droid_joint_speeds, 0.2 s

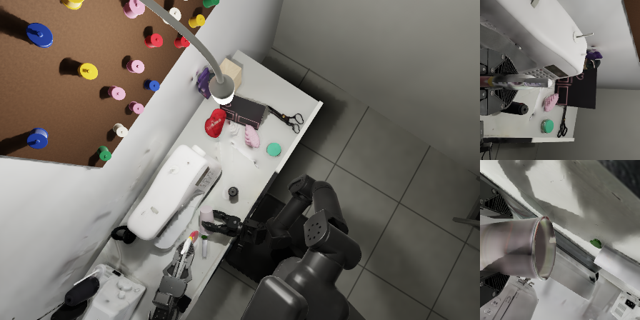R joints -17 -35 93 -104 114 64 35, 360 3 71, 93 33 -16, -6 58 82, 64. L joints -28 53 -1 -146 79 72 -16, 348 54 332, 30 -82 -48, -94 -34 0, 14. Camera 316 -211 1154, 6 -9 -99, -82 -57 0

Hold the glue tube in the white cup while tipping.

[0.00, -0.01, 0.00, -0.01, -0.01, 0.01, -0.01, 0.79, 0.00, 0.00, 0.00, 0.00, 0.00, 0.00, 0.00, 1.00]
